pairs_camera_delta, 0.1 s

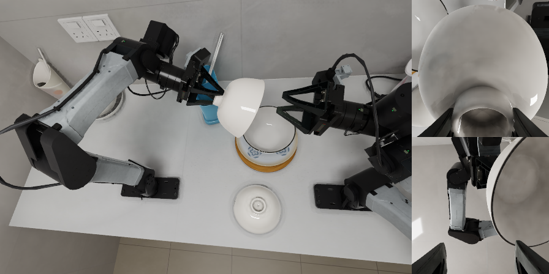R 168 -70 455, -95 -24 19, 9 39 92, 57. L 25 -103 545, 93 36 10, 22 -29 -93, 45. Camera 727, -16 -39 -90

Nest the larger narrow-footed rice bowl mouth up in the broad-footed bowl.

R: position x=+2 y=-5 z=-5 rotation rx=+2.7 ry=-0.6 rz=+2.0 grip=-1 | L: position x=+0 y=-1 z=-15 rotation rx=+0.8 ry=+3.2 rz=-0.3 grip=-45
